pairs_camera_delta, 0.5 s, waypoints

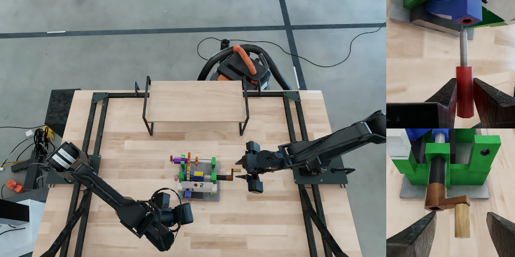R 175 161 960, -70 28 66, 5 -90 43, 47. L -29 307 888, 67 9 74, 71 -38 -59, 15. Camera 1042, -2 -43 -90

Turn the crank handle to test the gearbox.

R: position x=-1 y=+0 z=+2 rotation rx=+0.0 ry=+0.2 rz=+0.0 grip=-44 | L: position x=+0 y=+0 z=+0 grip=-15
